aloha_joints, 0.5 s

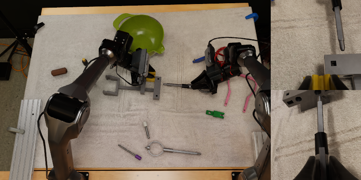R joints 3 118 -74 61 -55 -74, 353 -143 39, -14 82 -56, 91 -11 -39, 14. L joints -19 120 -87 49 43 70, 399 20 53, -9 -70 -71, -99 11 1, 19. Camera -33 17 968, 37 6 -93, 0 -100 -7
[-0.333, 2.101, -1.511, 0.859, 0.754, 1.230, 0.19, 0.052, 2.061, -1.293, 1.066, -0.965, -1.287, 0.14]

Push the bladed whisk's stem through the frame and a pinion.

[-0.337, 2.077, -1.479, 0.839, 0.749, 1.227, 0.00, 0.052, 2.061, -1.293, 1.066, -0.965, -1.287, 0.00]
